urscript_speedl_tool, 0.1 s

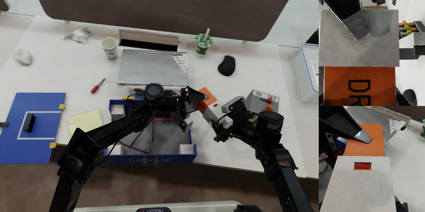R 223 640 329, -52 47 71, 82 2 58, 61. L 180 641 384, 100 1 8, -1 100 -1, 68. Camera 850, 3 87 49, 100 -4 0

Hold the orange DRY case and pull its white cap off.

speedl(in_tool([0.000, 0.000, 0.000, 0.01, -0.04, 0.02]), a=5) # right
rq_move(199) # right
speedl(in_tool([0.000, 0.000, 0.000, -0.02, 0.02, -0.01]), a=5) # left
rq_move(177) # left
